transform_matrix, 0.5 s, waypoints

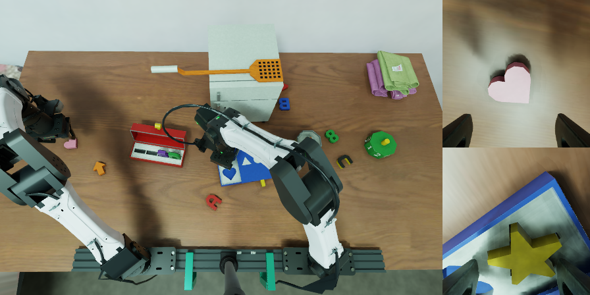R 312 0 24, -1 -9 -100, 90 -44 3, 55. L 364 537 62, -2 -1 -100, 17 -99 1, 60. Camera 67 33 794, 34 -1 -94, 0 -100 1
right matrix: 0.438 0.899 -0.007 0.312 0.895 -0.437 -0.089 0.000 -0.083 0.033 -0.996 0.024; gripper: 0.055
left matrix: 0.985 0.171 -0.022 0.364 0.171 -0.985 -0.013 0.537 -0.024 0.009 -1.000 0.062; gripper: 0.060

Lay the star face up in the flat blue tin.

right matrix: 0.439 0.898 0.010 0.314 0.896 -0.437 -0.076 0.001 -0.064 0.042 -0.997 0.026; gripper: 0.057
left matrix: 0.985 0.171 -0.022 0.364 0.171 -0.985 -0.014 0.537 -0.024 0.010 -1.000 0.062; gripper: 0.061
